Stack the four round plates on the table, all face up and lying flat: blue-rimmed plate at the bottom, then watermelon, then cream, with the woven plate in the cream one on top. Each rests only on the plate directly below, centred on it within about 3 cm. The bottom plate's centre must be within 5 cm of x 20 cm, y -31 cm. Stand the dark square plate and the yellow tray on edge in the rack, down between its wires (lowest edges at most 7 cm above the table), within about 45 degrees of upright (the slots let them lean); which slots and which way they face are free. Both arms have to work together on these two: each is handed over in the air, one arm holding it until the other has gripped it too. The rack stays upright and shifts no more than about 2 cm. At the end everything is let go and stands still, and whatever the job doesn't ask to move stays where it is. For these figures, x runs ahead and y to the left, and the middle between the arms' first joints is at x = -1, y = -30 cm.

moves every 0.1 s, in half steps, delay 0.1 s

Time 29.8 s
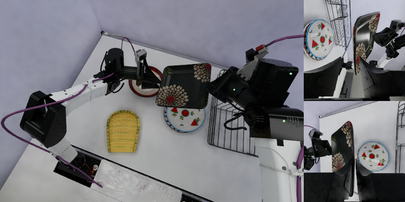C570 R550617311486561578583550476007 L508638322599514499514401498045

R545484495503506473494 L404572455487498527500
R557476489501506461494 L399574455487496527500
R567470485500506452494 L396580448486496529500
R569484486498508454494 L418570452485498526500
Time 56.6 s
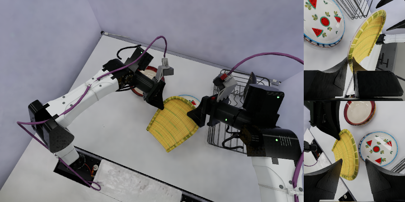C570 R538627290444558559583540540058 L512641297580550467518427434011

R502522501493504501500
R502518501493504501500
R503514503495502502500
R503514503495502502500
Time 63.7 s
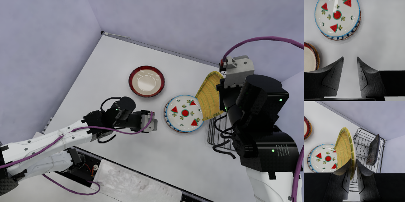C570 R565612304523549584593462497011 L499664286581558506493520402034

R572438561524544443490 L526526500570506493500
R571448563522546442490 L533520499571506495500
R570454560521548444490 L539520499570504499500
R568468559519550445490 L548524500568502505500
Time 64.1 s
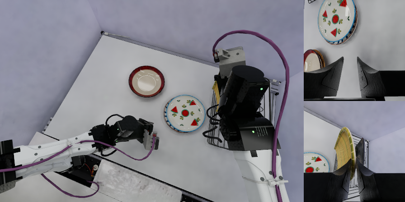C570 R573611312545538581580443482011 L503669282583554516486547413034

R568480559515552448490 L551528502566502508500
R555482540513544460490 L556524506563500511500
R538470523512534471490 L558514511556498511500
R526450506517524481490 L558494518550496506500
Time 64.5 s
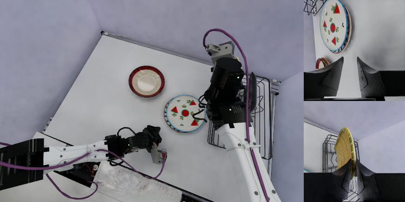C570 R581616321564527572563428472011 L510677278580554524476567430034

R518436499520518484490 L558476522541496500500
R513442499518514488490 L551470524536496498500
R509452499515512489490 L542478520529496499500
R510456498512512492490 L535486515525496502500
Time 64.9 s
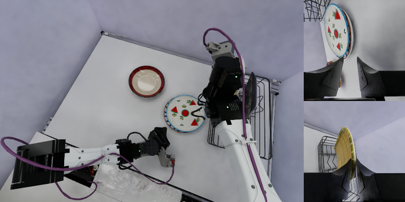C570 R582614321567523571559426467011 L518677278579552532473577442034

R508460497512512492490 L528490510521498502500
R508462497510512491490 L527492509519498501500
R508460497510512491490 L525492508516498503500
R508462497510512491490 L527492509516498503500
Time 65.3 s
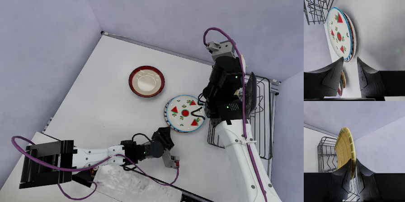C570 R582614322567522570559426467011 L521676279578552535470580448034

R508462497512512492490 L525492508514498502500
R507462499512510492490 L517494507513496501500
R507462499511510494490 L508498508510496502500
R505464498509510493490 L504498506508496501500
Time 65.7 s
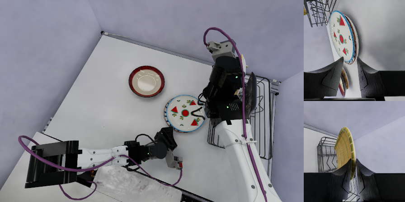C570 R583614322568521570558426466011 L524676279578551537470582452034

R506464496509510493490 L504496506506496500500
R506464496509510493490 L504496506506498500500
R506464496509510493490 L504496506506498500500
R506464496509510493490 L507496505506498500500
R506464496509510493490 L505496504504498500500
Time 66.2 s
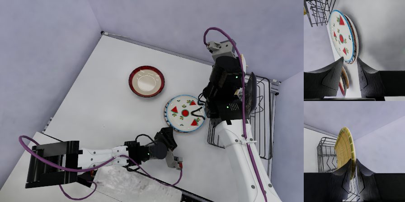C570 R583614321568521570558426466011 L524676279578551538469582452034

R505466498509510493490 L505496504504496500500
R504472500509508495490 L505496504504496500500
R502486501505506498490 L505496504504496500500
L507496505504496500500
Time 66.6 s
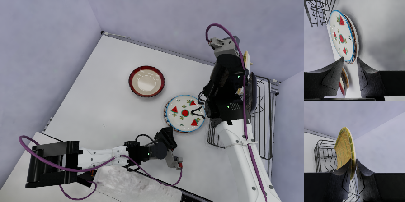C570 R583609321571517569555426461011 L524676279578551538469582452034

L507496505504498500500
R501504503 L505498504
R500506504 L502502505
R498506504 L500502504
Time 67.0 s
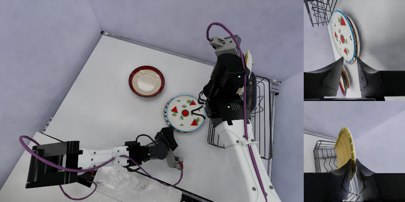C570 R583608321571516568555427460011 L525675279578550538470583453034

R498510504 L500502504
R498512504 L500502504
R498512504 L500502504
R500512504 L500502504
R500512504 L500502504
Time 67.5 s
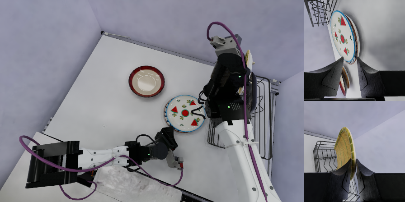C570 R583608321572516568555427459011 L525675279578550538470583453034

R500510504
R499510502
R499508502 L504496502
R499508502 L504494502
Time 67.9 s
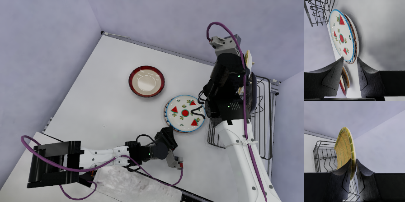C570 R583608321572516568555427460011 L524676280577551539469583454034

R499508502 L504496502
R499508502 L504496500
R488514497 L506498500501498498506
R477520493 L510502502501498498506
R470526489496498500490 L514506504
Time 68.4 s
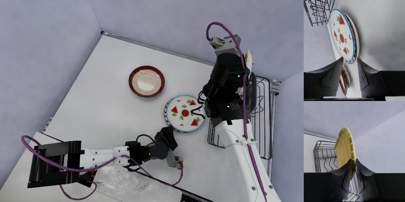C570 R583608321572516568554426459011 L524676280577550540469583454037

R469534487 L514506502
R479544487 L514506502
R491546485 L516504504
R497544488 L516502504
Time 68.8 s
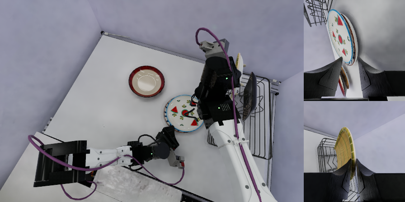C570 R578613321570517569554425463011 L526678281576551540469583454040

R498542488505504504490 L515502506
R498540490507502503490 L513502505
R497540492507502503490 L513502505
R499542493507502505490 L515500506
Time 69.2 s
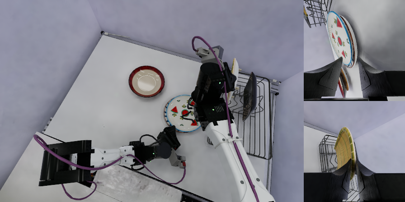C570 R577619320571518568554424464011 L527680281576551540469583454040

R500538494507502505490 L514500508
R507534494505500509490 L513500510
R513536495502498512490 L510500513
R519534495500496515490 L507500514
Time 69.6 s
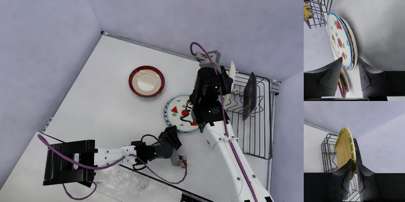C570 R577624320571517569555425463011 L529681281577550540469584455040

R520536498499494517490 L509500515
R528540495496492520490 L510498513
R526542494495490522490 L510500513
R525544493493490521490 L510500513
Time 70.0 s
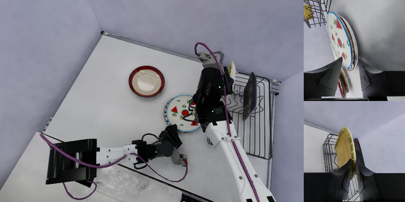C570 R579626321569520570559429462011 L529681282576550541469584455040

R521542491493490521490 L509498515
R519538491495490522490 L510498513
R517536490496490520490 L511496511
R514532488497492518490 L509494510
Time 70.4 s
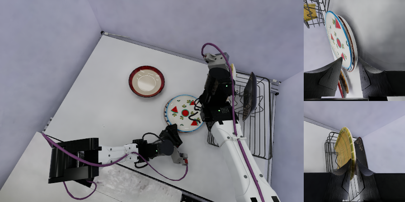C570 R583630322565526571565432465011 L530682283576551541469583455040

R509530489497492516490 L510492508498500495500
R505528487499494513490 L508492508498500495500
R505528487499494513490 L508492508498500495500
R505528487500496511490 L508492508498500495500
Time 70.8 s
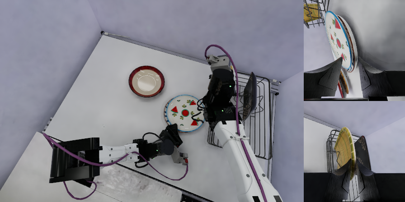C570 R584634322563530572568434468011 L530682284576551541469583455040

R507518490502498510490 L508490508498500495500
R505512489502498510490 L508490508498500495500
R505512489502498510490 L506492507498500495500
R505512489502498510490 L508492508498500495500
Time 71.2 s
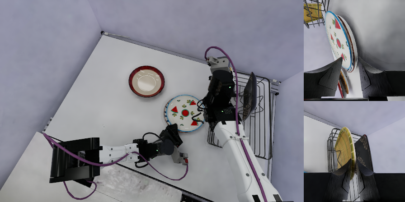C570 R584635322562531572569435468011 L530682284576551541469583455040

R503512488502498510490 L506492507498502495500
R503512488502498510490 L508492506498502495500
R503512488501498509490 L506492507498502495500
R503512488501498509490 L506490507498500495500
R503512488501496509490 L506490507498500495500
R503512488501496509490 L506490507498500495500
R503512488501496509490 L506492507498500495500
R503512488501498509490 L506490507498500495500
R503512488501498509490 L506490507498500495500
R503510488501498507490 L506490507
R500510489500498506490 L506490507
R500510489500498506490 L506490507
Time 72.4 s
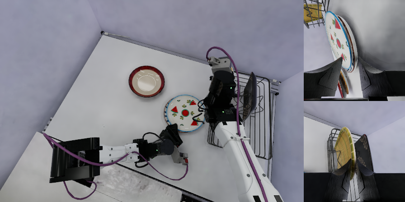C570 R585635321562531572570436467011 L530682284576551541469583455040

R500510489498498506490 L506492507
R500510489498498506490 L506492507
R500510489498498506490 L507490505
R500510489498498506490 L506490502
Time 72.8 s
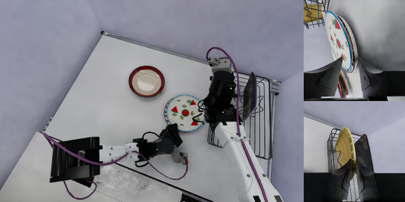C570 R585635321562530572570436467011 L530682284576551540469583454040

R500510489498498506490 L506490502
R500510489498498506490 L505490504
R499510493 L506490502
R500510496 L506490502
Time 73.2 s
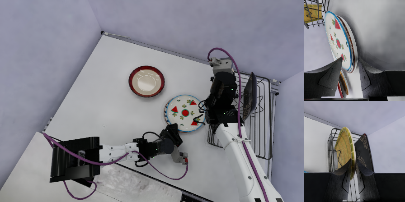C570 R585635321561531573571438467011 L530682284576551540469583454040

R499510497 L505490504
R500510496 L505490504
R499510497496498500538 L505490504500500496460
R499510497496498500538 L506490502500500496460
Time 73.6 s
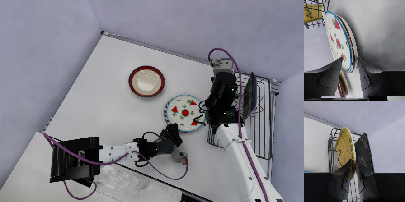C570 R585635321561531573571438467012 L530683284576551540468583454033

R500510496496500500534 L505488504500498494473
R502506496 L506486502500498494485
R502504494 L506486502500498494485
R502504494 L506484500500498494485
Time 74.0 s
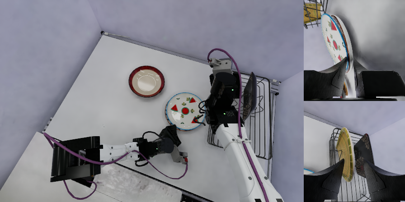C570 R584636321560532574572439468048 L530683284576552539468583454016

R502504494 L506486500
R498500495 L506486500
R492494494 L506484500
R471474488498500499500 L506484500
R451454482 L506486500
R455448483 L506484500
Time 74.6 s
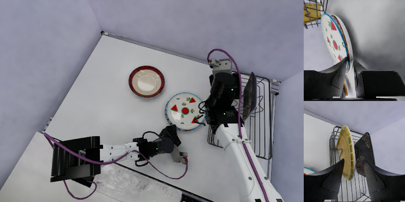C570 R584637320559534573573439469048 L530683284576552539468583454016

R460430466505498504500 L498486495
R476422449508496512500 L490486487500498494490
R489432450506498511500 L490486487
R498442438506492516500 L475490477
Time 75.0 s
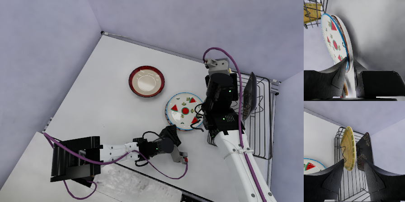C570 R577629315556534576576442471048 L530683284576552539468583454016

R508466434503488519500 L463490469
R517486423497484523500 L450492459
R516498442495488517500 L457488462
R513498445499486519500 L457484462
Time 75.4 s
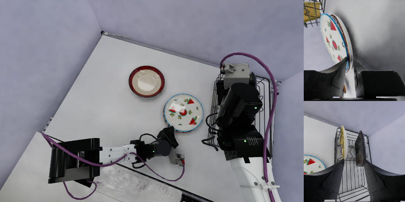C570 R579619305549534580582451470048 L527684282576551540469583455015

R511504444500484522500 L459482463
R519512430498482525500 L451484458
R516506442498486521500 L457484462
R511496442504484521500 L459482463
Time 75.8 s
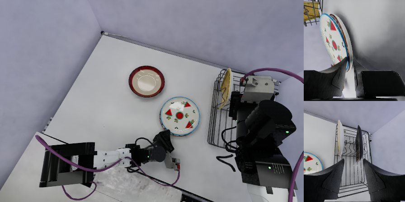C570 R584616294543536583587460472048 L522685277576551540468583455015

R505500441504482521500 L458482465498498495490
R510510430503482525500 L449482461499498493490
R510510446500486520500 L456482466499498493490
R501504446505486519500 L458482467499496493490
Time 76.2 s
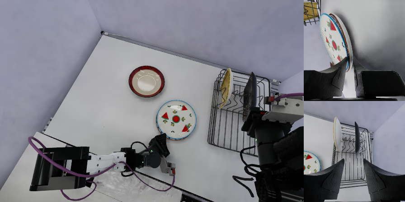C570 R588613282536534587592470473048 L516685273576552539467583455015

R497506446506484522500 L459480468499496493490
R500510433505484524500 L453480463499496493490
R502506444505488519500 L457480469499496493490
R492502447507486520500 L457480469499494493490
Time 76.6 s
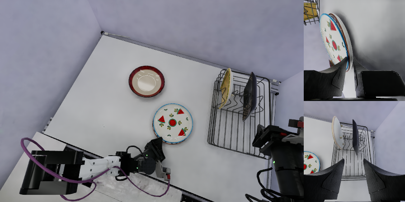C570 R591610271532531590594480473048 L512685268576552539467583455015

R487506444509484521500 L456480471499494493490
R489508433509486525500 L449482467500494494490
R490508446508490523500 L454482474500494494490
R478504458509486521500 L445482470501492492490
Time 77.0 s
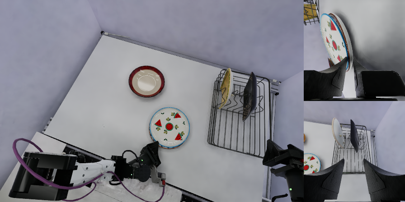C570 R593607259531525592595489471048 L507685263577552538466583455015

R477508467507486520500 L437480465501492492490
R483516478503488519500 L444480472501492492490
R490520492497490516500 L444480472500490494490
R488522508495488513500 L449480481501488492490
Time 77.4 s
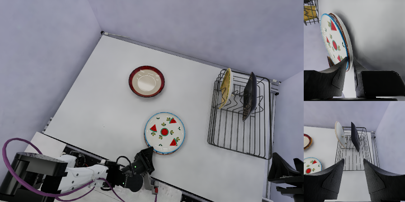C570 R591604251529519594596495472048 L501685257577552536466583455015

R493522512493490510500 L445482481503488493490
R498520510494494508500 L450484490503490493490
R502520510494496508500 L457484495503488493490
R502520510494496508500 L461484499503488493490
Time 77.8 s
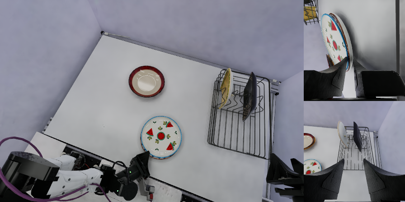C570 R589605251526520595597497474048 L496684252578552536466582455015

R502520510495496507500 L460486498504488495490
R502520510495496507500 L461486501504490495490
R502518510495496507500 L462486503504490495490
R502516510495496507500 L462486503507490494490
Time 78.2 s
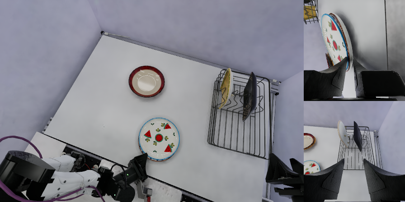C570 R589605251526520594597498474048 L494684250578552536467582454015

R502514510496496505500 L462488503507490494490
R502514510496496505500 L465488505507490494490
R502514510496496505500 L470486509506488496490
R502514510496496505500 L475486513506488496490
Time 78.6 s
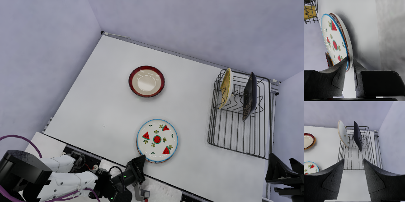C570 R589605251526520594597498474048 L492684248578552536467582454015

R502514510496496505500 L476486516506490496490
R502514510496496505500 L478486517506490496490
R503512508496496505500 L480486517506490496490
R502510505 L480486517506490496490
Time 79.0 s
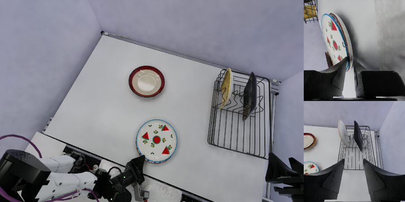C570 R589606252525521594597499475048 L491684248578552536467582454015

R499504502 L480486516507490494490
L480486516507490494490
L480486516507490494490
L480486516507490494490
L480486516507490494490
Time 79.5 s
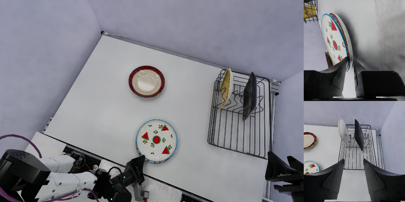C570 R590607253524523595597500476048 L491684248578552536467582454015

L481488518506490496490
L486488518506490496490
L491488516506492496490
L494488515508492497490
